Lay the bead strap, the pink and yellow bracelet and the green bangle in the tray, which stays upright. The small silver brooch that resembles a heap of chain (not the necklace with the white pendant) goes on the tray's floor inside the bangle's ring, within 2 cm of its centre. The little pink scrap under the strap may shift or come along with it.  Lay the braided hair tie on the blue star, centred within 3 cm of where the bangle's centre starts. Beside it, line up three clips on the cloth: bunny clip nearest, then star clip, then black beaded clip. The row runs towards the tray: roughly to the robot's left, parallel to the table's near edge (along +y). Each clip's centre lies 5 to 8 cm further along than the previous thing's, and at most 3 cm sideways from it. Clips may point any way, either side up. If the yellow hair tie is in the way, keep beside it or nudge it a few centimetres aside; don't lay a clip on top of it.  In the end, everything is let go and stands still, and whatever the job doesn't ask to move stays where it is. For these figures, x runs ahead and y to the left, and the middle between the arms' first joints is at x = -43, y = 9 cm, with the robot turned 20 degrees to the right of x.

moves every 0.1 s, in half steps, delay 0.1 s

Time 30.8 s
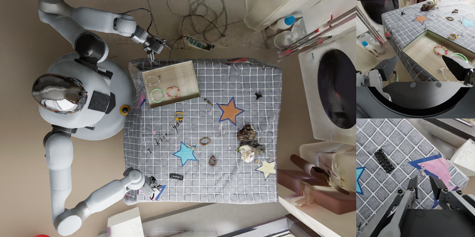C593 R491984153530591470429500430028e393884136 L507959326568559456445500416099e367911373

hold
R506520493
R514540486
R511548483
R507544484
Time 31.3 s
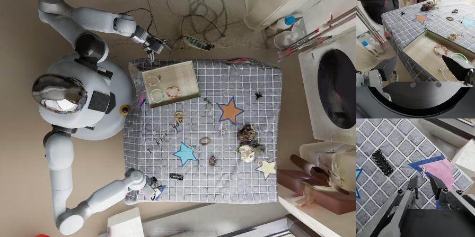C593 R493988151531591471429501429028e395886136 L507959326568559456445500416099e367911373

R506532489
R505524492
R502516495
R500514496
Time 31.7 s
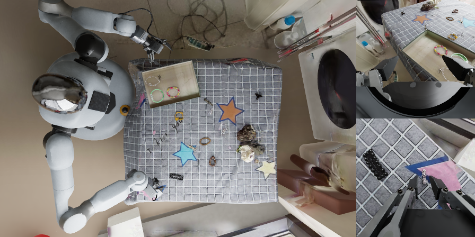C593 R495994149530591470429501430028e397888137 L507959326568559456445500416099e367911373

R500510500500500500489
R500508500500500500489
R499506503500500500476
R496504501501500502481
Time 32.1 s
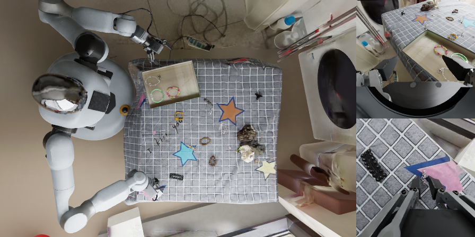C593 R495995149531590470429501430016e397888137 L507959326568559456445500416099e367911373

R496504501501500502488
R496504501501500502488
R496504501500500500488
R496492501
R496480501
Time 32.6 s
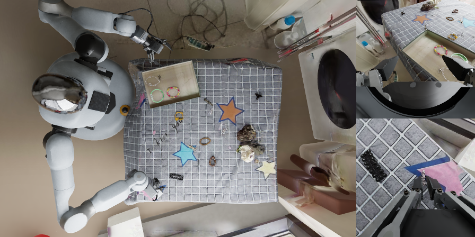C593 R495995149531591470429501430013e397888137 L507959326568559456445500416099e367911373

R498466501
R503456501
R504470500e491502499
R503488503e496508501
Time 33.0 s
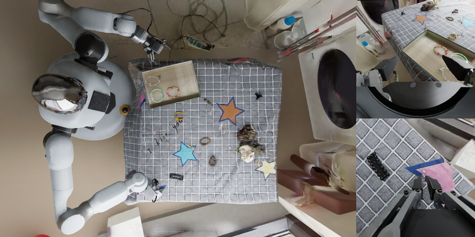C593 R495989149530591470429501430013e396886137 L507959326568559456445500416099e367911373

hold
hold
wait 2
R499494526498496501490
R500488551498492501490
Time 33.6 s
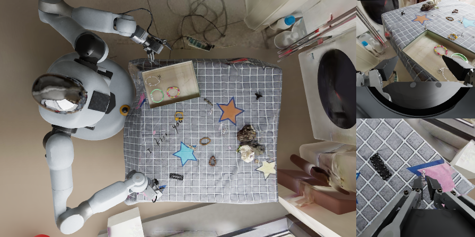C593 R494988149530591470429500429013e395887137 L507959326568559456445500416099e367911373

R503482597503482501490
R501478620503474501490
R501478637502466499490
R497480643500462500490e524536512
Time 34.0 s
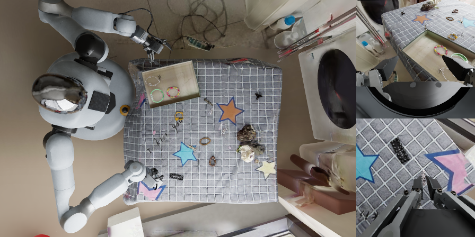C593 R495984168534591474439500421013e399889138 L507959326568559456445500416099e367911373

R496482645500460500490e530544516
R499482648504460499490
R500482644503460501490
R496486641501460502490
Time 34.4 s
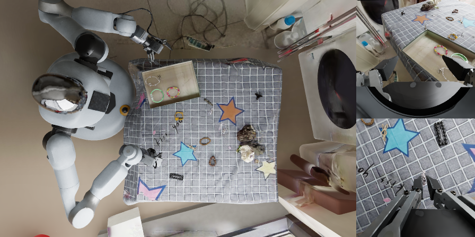C593 R495980197540591485464500407013e407896141 L507959326568559456445500416099e367911373

R498488640502460499490
R496492641502460499490e564544539
R496494641500460500490e570544548
R496498641501460502490
